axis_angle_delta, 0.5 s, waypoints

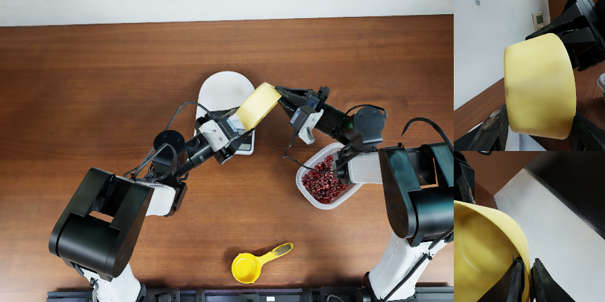R 417 -67 205, 51 85 12, 50 -40 77, 4. L 373 8 163, 58 -81 -6, -81 -56 -18, 53. Camera 41 31 905, 34 2 -94, -1 -100 -2

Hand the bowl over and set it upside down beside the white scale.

right position: -1.9 -2.4 -0.5; rotation: -0.13 0.99 -0.10 1.1; gripper: 3.6
left position: -0.2 -0.1 0.1; rotation: 0.22 -0.63 -0.75 0.8; gripper: 4.3
